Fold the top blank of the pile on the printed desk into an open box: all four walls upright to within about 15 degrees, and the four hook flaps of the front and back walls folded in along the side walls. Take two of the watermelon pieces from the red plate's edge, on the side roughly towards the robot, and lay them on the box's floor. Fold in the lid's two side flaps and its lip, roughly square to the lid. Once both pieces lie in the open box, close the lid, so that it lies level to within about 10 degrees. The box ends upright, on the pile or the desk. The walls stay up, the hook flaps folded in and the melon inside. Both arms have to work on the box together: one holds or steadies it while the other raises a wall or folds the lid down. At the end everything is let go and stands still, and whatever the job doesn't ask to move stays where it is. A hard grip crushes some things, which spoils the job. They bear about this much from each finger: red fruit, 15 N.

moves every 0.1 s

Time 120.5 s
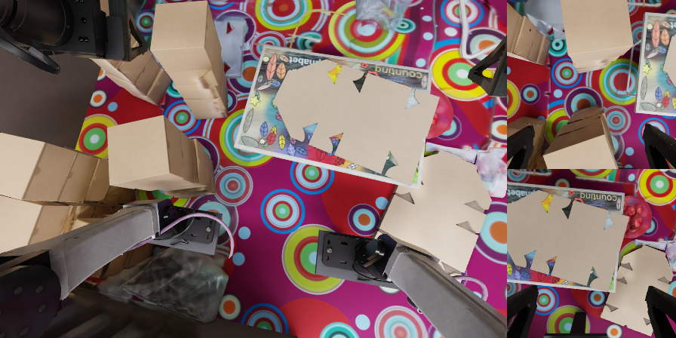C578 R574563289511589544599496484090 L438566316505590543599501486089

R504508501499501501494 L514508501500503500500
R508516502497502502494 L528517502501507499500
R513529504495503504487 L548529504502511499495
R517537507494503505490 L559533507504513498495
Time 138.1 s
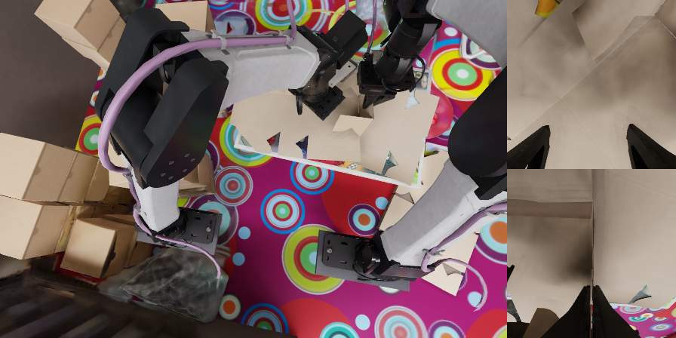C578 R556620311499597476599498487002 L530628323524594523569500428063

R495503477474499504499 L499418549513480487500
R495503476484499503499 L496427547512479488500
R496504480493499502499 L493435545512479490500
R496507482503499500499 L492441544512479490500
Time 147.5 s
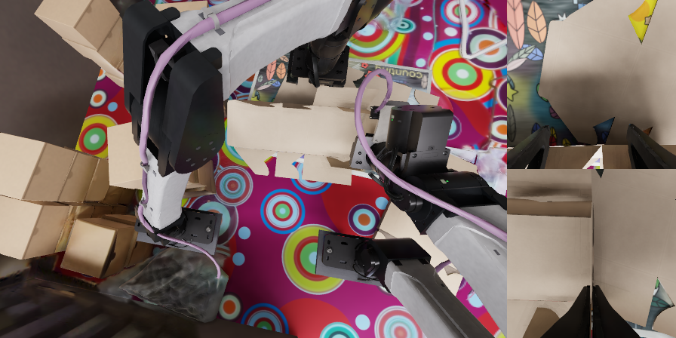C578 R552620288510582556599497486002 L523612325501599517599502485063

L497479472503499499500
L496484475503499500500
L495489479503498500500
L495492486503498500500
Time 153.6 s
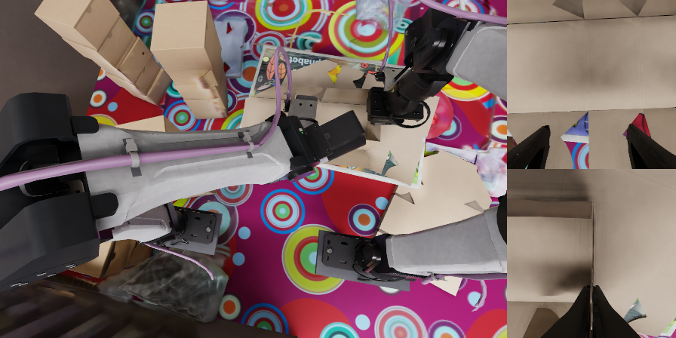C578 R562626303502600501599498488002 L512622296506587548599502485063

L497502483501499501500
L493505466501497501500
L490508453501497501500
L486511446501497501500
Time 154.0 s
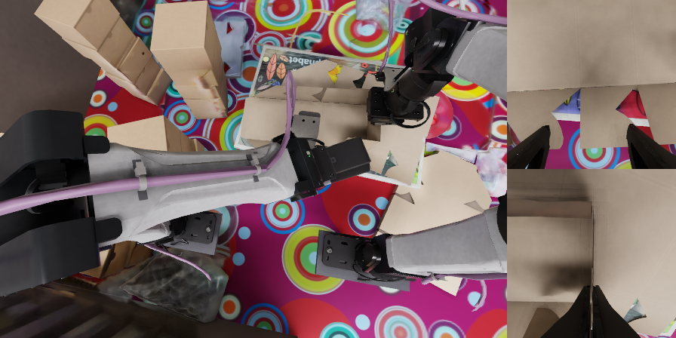C578 R562626303502600501599498488002 L513625285506588547599502483063

L484517460502495501500
L486523475503494499500
L489528492503494499500
L492533503503495499500
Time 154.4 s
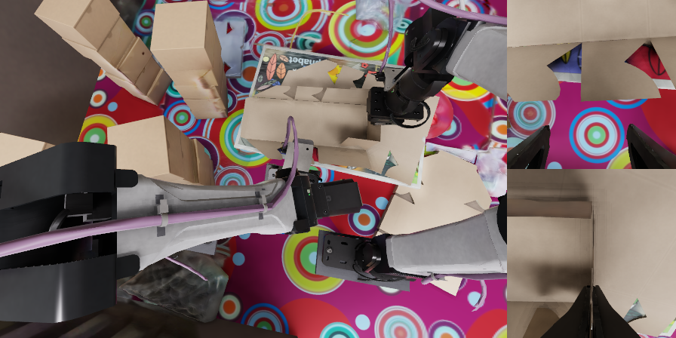C578 R562626303502600501599498488002 L510632276504589546599504484063

L497523512504497499500
L500512519504497498500
L501496521504498497500
L500487518503499498500
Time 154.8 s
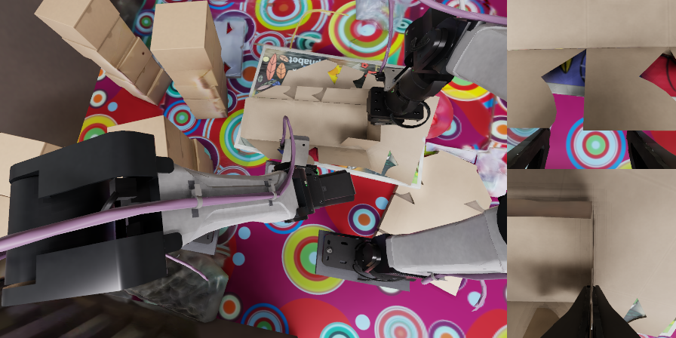C578 R562626303502600501599498488002 L509636280503588547599503488063

L500480517503501499500
L503472518503502499500
L504467522503503499500
L503467524502505500500
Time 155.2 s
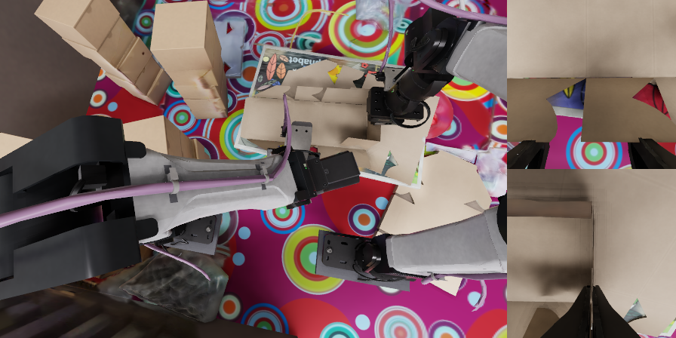C578 R562626303502600501599498488002 L511630287504587549599501488063

L500473524501504501500
L499479522501502500500
L500485517
L501489513
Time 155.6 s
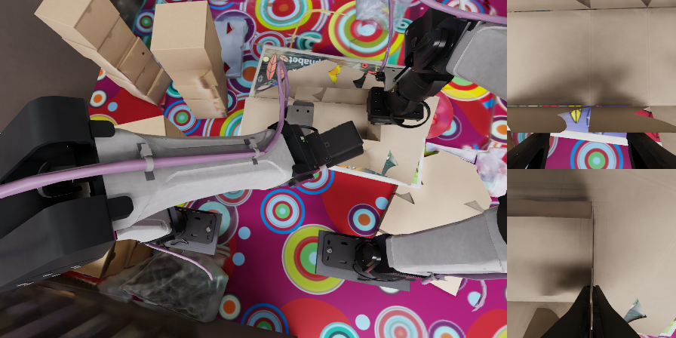C578 R562626303502600501599498488002 L511625295503587549599503488063

L501492507
L502494503
L501495500
L502495499
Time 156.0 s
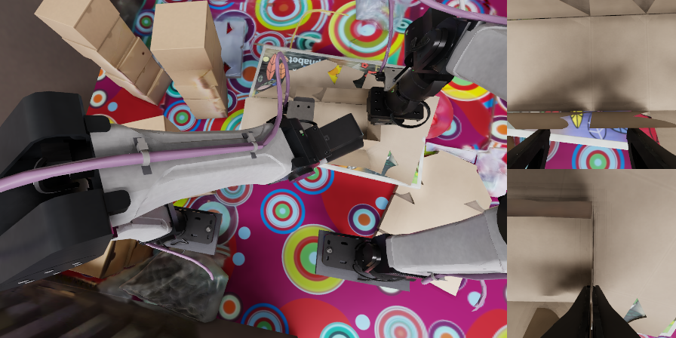C578 R562626303502600501599498488002 L511624296504587549599503487063

L501495499
L501495499
L501495500
L501495500
L501496500
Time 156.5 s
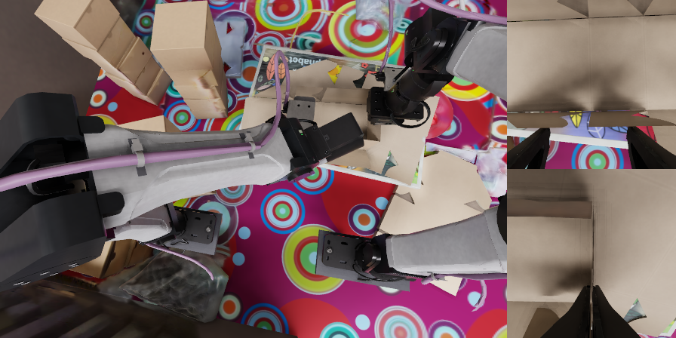C578 R562626303502600501599498488002 L511623296505587549599502487063

hold
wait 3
L499505486
L498509473
L497514460
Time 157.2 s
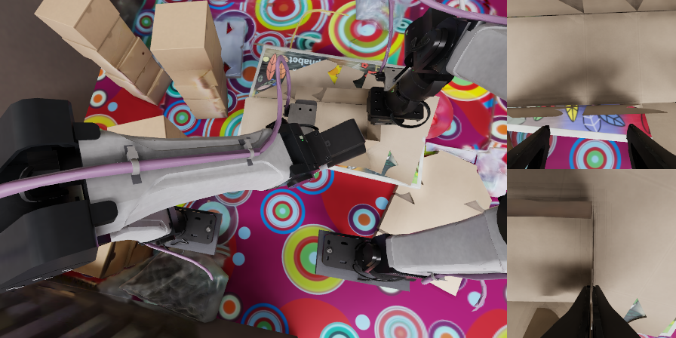C578 R562626303502600501599498488002 L512623292507587549599501485063

L495520452
L504525461502496501500
L513529472505495501500
L522531487506494501500
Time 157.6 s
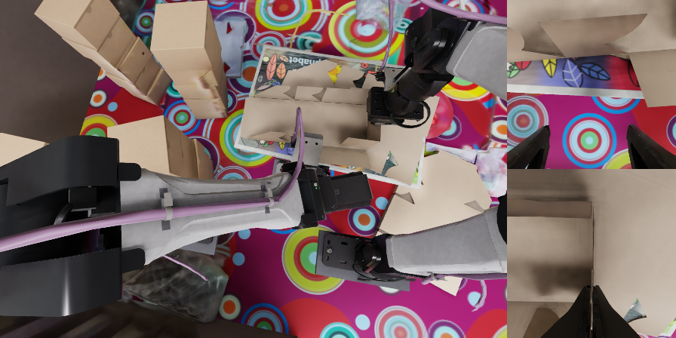C578 R562626303502600501599498488002 L515630278507588548598502482063

L531527496506495500500
L529510510505495498500
L522497518505496497500
L511488524504497499500
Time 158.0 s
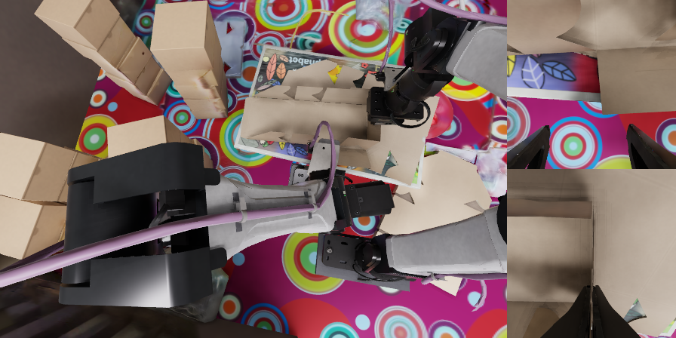C578 R562626303502600501599498488002 L525633278508587549599500484063

L503486528504497501500
L499485530504498503500
L498483528503500504500
L498485526503501504500
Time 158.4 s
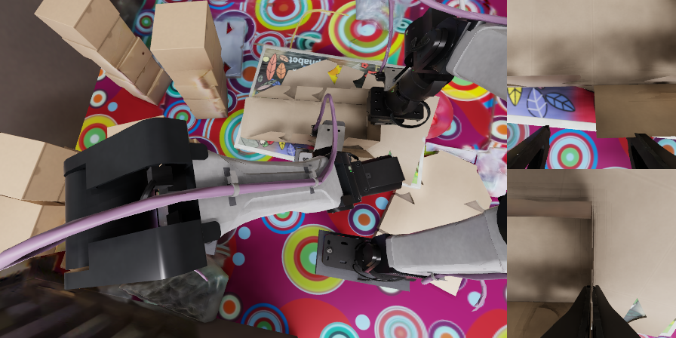C578 R562626303502600501599498488002 L527628286508586551599499487063

L498486524502501503500
L498489519502501502500
L499491515
L500494509
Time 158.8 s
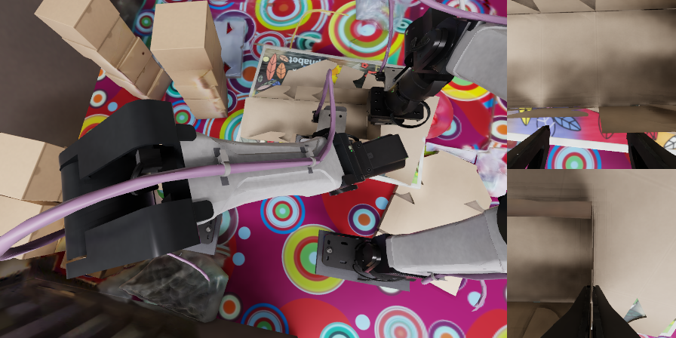C578 R562626303502600501599498488002 L526625292506585552599501486063

L500496505
L500497503
L500498503
L500498503
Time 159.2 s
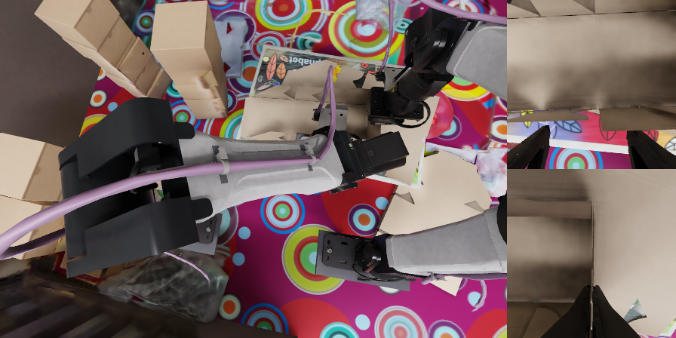C578 R562626303502600501599498488002 L526625292506585552599502485063

L500498503
L500498502
L500498502
L500499501
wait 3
L492489494
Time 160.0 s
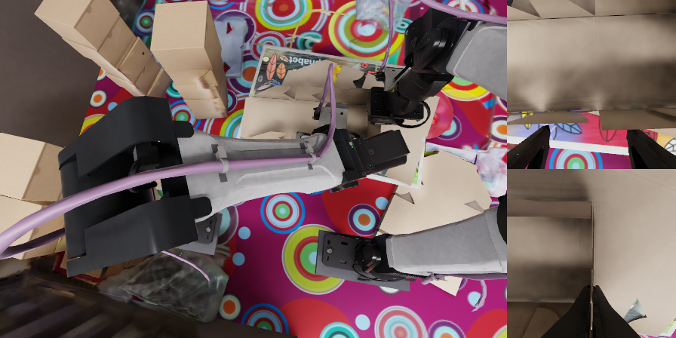C578 R562626303502600501599498488002 L526624293506585552599502486063

L485479487499500500500
L467476492492501497500
L450481499484501496500
L439493506477503497505
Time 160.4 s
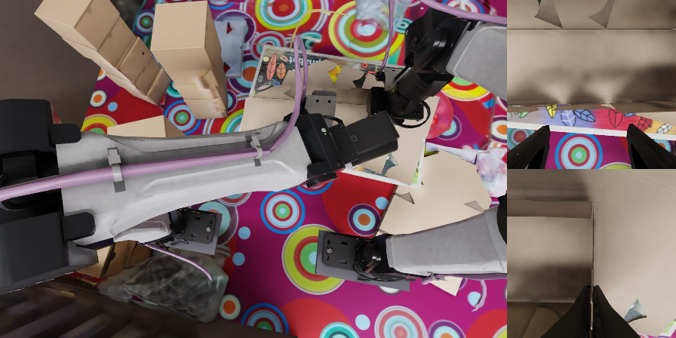C578 R562626303502600501599498488002 L517613294512587547599494487064

L438501510473505497505
L448511508472509496507
L456518506471512496500
L465527513472513495509
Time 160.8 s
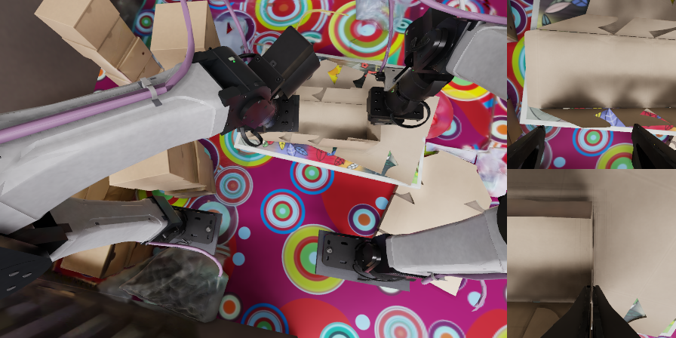C578 R562626303502600501599498488002 L497612305516595527599486492072

L470533520473513493507
L478542525475513493508
L485545529478513491505
L497547518484512491500
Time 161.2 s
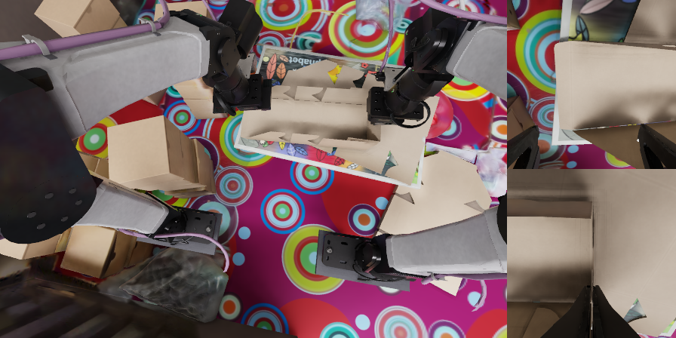C578 R562626303502600501599498488002 L485624317519598505598481493082

L503548509489510492500
L509542500494508493500
L512537498496506494500
L510528495497504495500
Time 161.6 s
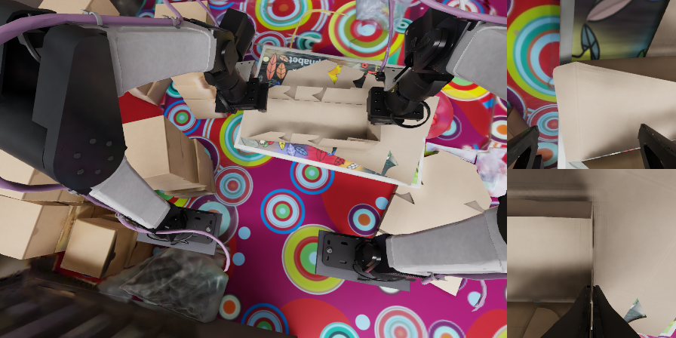C578 R562626303502600501599498488002 L485634320522597499597478488082

L508520493497503496500
L506515491496503497500
L505514490496502498500
L505514489495502498500
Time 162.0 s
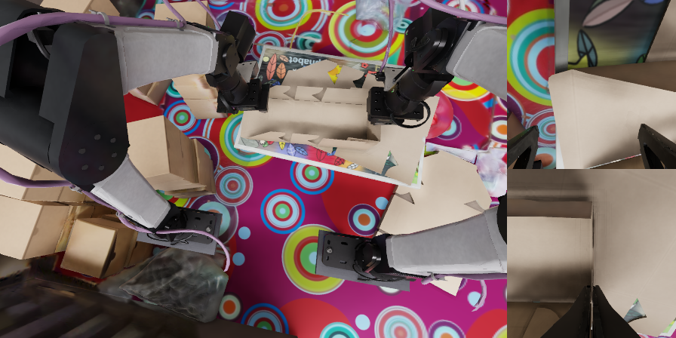C578 R562626303502600501599498488002 L486635321524597500596476487082

L504514489495502498500
L503512490495501499500
L502508493497501499500
L502503497
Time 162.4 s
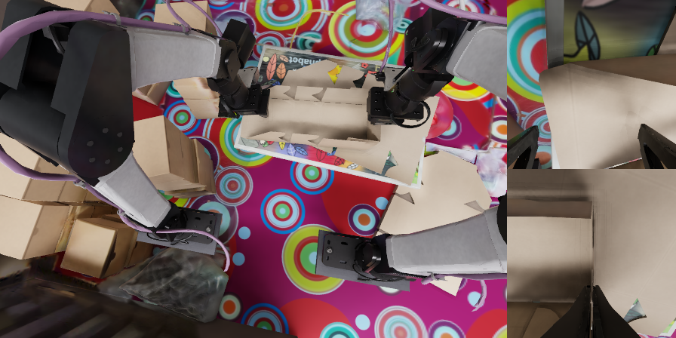C578 R562626303502600501599498488002 L486639318525597496596475487082

hold
hold
hold
hold
R498500499 L492500495
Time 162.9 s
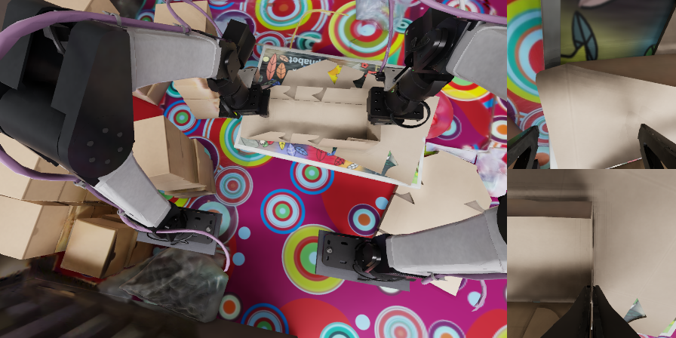C578 R562626303502600501599498488002 L486639318525597496596474487082

R497500499 L485500490
R492500497 L480499487
R487500495 L480492491
R483500494 L482490496
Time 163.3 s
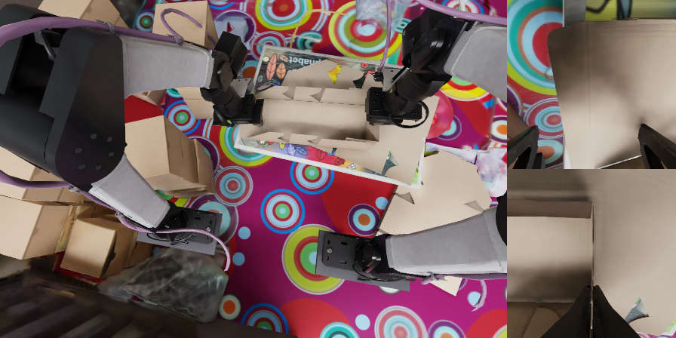C578 R561626303502600500599498488002 L481641313525597493596475487082

R482500493 L487490499503500499500
R486499494 L493491502
R490498496 L497492503
R494498497 L498492504
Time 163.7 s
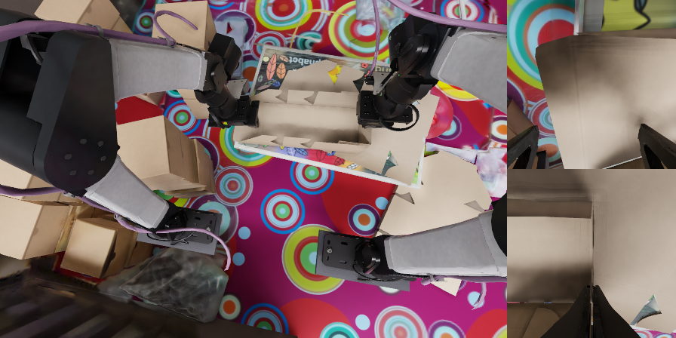C578 R557626301502600499599498488002 L479641312525597493596475486082

R496498498 L499492504
R497498498 L499492504
R497498498 L499492504
R497498499 L499492503
